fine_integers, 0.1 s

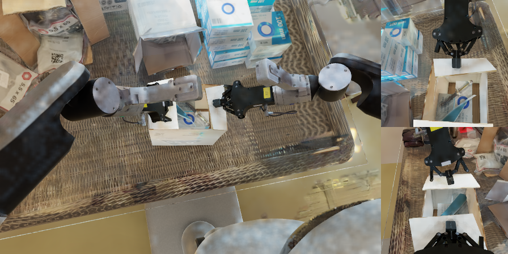R 381 0 245, 11 87 -49, 99 -12 0, 0. L 400 120 230, 19 -57 -80, -98 -3 -22, 0. Camera 187 171 855, 23 -15 -96, -15 -98 12
38085,23,24533,-16846,-14937,-9929,0,40008,11989,22986,19010,-19802,8339,0

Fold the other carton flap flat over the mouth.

38151,917,23541,-16901,-14987,-9894,0,39848,11670,22468,18949,-19833,8285,0
